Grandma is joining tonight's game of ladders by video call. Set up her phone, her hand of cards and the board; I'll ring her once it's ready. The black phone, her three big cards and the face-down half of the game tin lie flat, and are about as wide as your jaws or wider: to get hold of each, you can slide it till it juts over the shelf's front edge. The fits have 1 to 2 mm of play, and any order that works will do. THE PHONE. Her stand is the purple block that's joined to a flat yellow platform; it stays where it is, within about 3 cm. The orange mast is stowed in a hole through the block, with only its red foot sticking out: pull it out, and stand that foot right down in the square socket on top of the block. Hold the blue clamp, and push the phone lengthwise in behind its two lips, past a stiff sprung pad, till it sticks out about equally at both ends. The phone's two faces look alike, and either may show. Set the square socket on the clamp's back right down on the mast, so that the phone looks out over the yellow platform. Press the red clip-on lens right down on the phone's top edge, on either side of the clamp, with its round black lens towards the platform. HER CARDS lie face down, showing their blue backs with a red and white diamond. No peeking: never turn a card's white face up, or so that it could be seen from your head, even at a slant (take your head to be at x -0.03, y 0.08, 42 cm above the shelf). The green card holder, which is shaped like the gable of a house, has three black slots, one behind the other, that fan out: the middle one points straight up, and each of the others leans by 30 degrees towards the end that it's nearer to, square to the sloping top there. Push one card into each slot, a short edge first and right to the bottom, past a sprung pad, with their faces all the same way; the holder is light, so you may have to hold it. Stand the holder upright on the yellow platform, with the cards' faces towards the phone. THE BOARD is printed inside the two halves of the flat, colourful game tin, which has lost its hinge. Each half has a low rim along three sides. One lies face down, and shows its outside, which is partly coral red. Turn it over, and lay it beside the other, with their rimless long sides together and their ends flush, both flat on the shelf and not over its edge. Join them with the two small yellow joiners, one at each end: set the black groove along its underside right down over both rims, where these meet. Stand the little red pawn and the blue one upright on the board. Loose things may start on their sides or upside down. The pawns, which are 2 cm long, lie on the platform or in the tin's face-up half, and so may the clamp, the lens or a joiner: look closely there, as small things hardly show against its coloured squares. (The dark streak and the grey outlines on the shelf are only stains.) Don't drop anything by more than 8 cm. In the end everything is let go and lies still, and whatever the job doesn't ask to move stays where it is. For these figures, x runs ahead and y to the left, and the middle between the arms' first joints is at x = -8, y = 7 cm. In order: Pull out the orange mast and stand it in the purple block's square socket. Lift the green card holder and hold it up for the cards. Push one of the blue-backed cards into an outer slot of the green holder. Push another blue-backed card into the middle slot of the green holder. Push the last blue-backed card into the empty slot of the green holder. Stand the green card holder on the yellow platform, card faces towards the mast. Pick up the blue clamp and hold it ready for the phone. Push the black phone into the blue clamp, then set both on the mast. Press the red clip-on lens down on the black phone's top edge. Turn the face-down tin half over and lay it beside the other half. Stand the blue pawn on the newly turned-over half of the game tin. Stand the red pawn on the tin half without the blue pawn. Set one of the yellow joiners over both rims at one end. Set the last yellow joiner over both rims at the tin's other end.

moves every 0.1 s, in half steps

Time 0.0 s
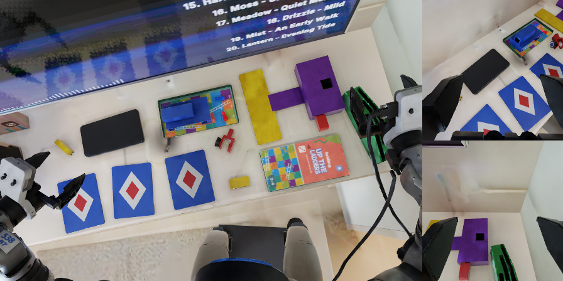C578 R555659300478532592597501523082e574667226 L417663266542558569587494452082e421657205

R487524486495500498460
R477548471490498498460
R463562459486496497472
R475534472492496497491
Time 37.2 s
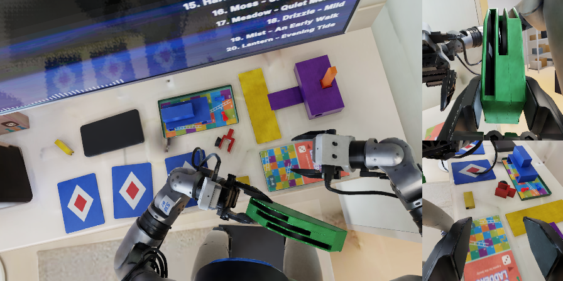C578 R521681272412546510506491599053e578652225 L509668244590473466468513406034e443688223

R513472501545514559500 L508412525481512497490
R515464500546520557500 L533430551483510496490
R523460497547524554500 L553450580484504494490
R526460494547528554500 L560464592484502494490
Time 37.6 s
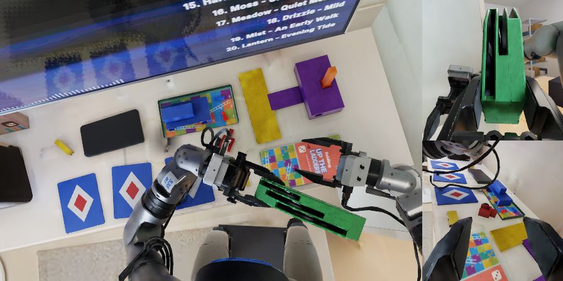C578 R524678271405511529525473593053e579660217 L515654253586466462463510408034e448684235

R539464484536524554500 L542486565486500497490
R547472472523520555500 L518502533492500501490
R560476457504510561500 L504510509
R570480444491502567500 L503504501
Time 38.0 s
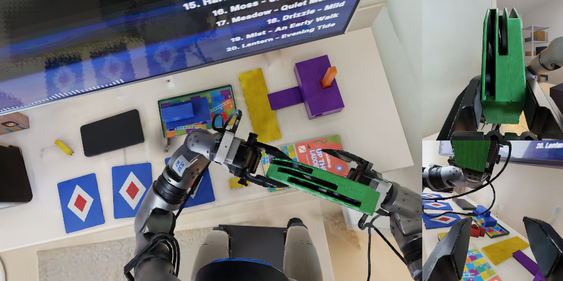C578 R531675267409480538542472586053e577668210 L518653259586463464463505407034e453683240

R558458443490494565500 L504502500
R539440442492488564500
R508408442502482560500
R488392442508478560500
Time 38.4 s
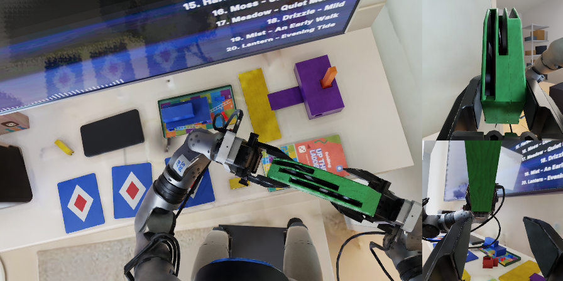C578 R538667257420450534544491589053e577670203 L519653259586464464463505407034e453682240

R485420461507484538500
R493460479502490521500e497502484
R500492494498496505500e497504488
R498500496
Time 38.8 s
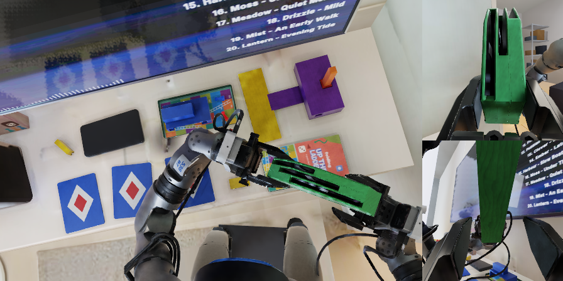C578 R537656253428436527539494592053e576670201 L519653259586464464463505407034e453682240

R495502493
R498502494
R498502494
hold
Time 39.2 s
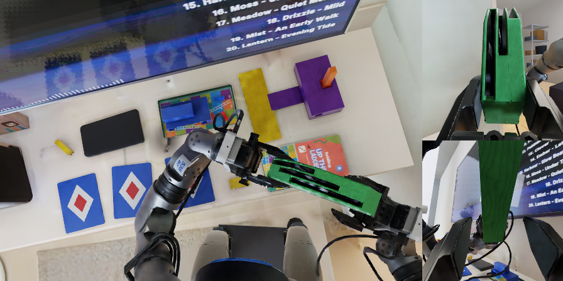C578 R537657253428436527539495592053e576670200 L519653259586464464463506407034e453682240

hold
hold
hold
R484488504
R472474510
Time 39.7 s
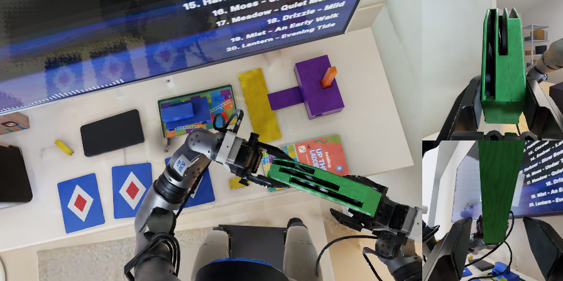C578 R535656253428436527539496592053e577669201 L519653259586464464463506407034e453682240

R460464513502498499500
R460462513502496499500
R460464513
R462468512
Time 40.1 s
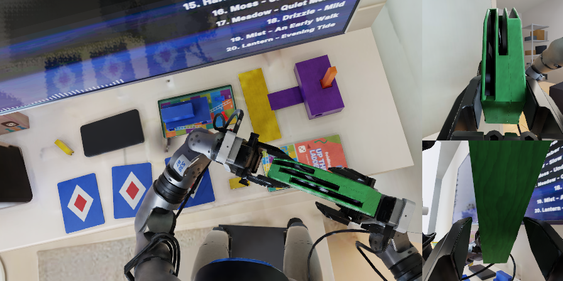C578 R529649255427436526537495593053e577668204 L519653259586464464463506407034e453682240

R473476507
R482484503
R490492502499500498460
R494494502502498499460
